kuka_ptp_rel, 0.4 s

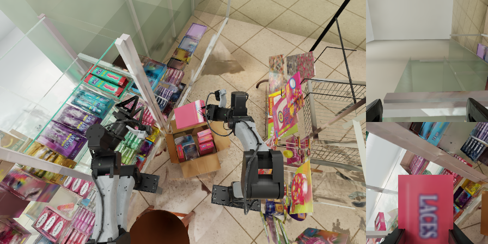R joints 9 87 48 -4 -55 21, 332 -37 729, 28 87 -40, 38 -49 -78, 31. L joints 13 23 32 -9 35 90, 238 188 897, 93 -37 0, 0 0 -100, 75. Camera -72 -74 1496, 40 13 -91, 16 -98 -7

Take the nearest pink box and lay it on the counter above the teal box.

R: PTP_REL {A1 -1.48, A2 -4.86, A3 2.22, A4 3.43, A5 -4.89, A6 19.83}
R: GRIP(24.4)
L: PTP_REL {A1 1.66, A2 6.84, A3 3.77, A4 2.91, A5 13.17, A6 -0.12}
L: GRIP(75.2)
